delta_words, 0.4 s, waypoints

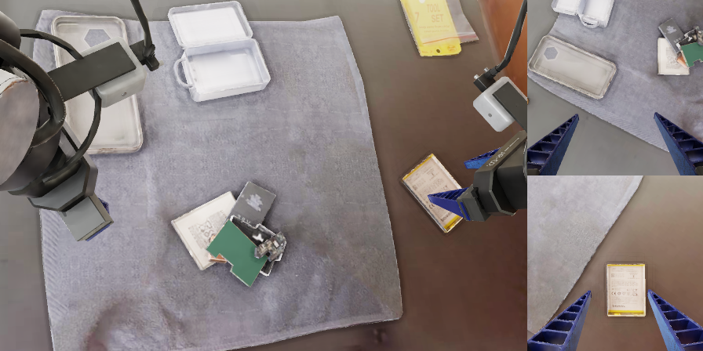R 468 657 314, -26 93 28, 74 0 67, 74. L 30 629 265, 40 86 31, 61 0 -79, 103. Camera 711, 30 87 38, 94 -33 0

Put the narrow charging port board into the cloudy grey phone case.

R left 8 up 5 near 9 tipaway 1 ccw 2 tipleft 1 open 1 L right 11 down 2 near 3 tipaway 0 close 13
